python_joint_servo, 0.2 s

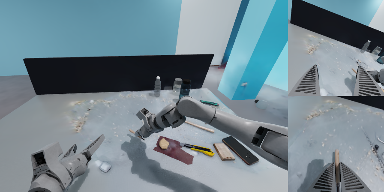R joints -27 -38 -58 -114 78 -60 -28, 377 66 49, 42 47 -78, 75 -66 0, 12. L joints 142 -18 -9 -168 -17 31 -11, 211 257 188, 93 0 -37, 12 -94 32, 119. Base. Camera -119 25 607, 86 -1 -51, -2 -100 -1
right.servo_j([-0.475, -0.668, -1.017, -1.995, 1.361, -1.056, -0.480])
right.gripper.move(0.012)
left.servo_j([2.470, -0.313, -0.162, -2.929, -0.303, 0.547, -0.198])
left.gripper.move(0.119)
base.move(0.000, 0.000, 0.000)

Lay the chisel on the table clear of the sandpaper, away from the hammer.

right.servo_j([-0.476, -0.667, -1.040, -1.984, 1.318, -1.035, -0.446])
right.gripper.move(0.000)
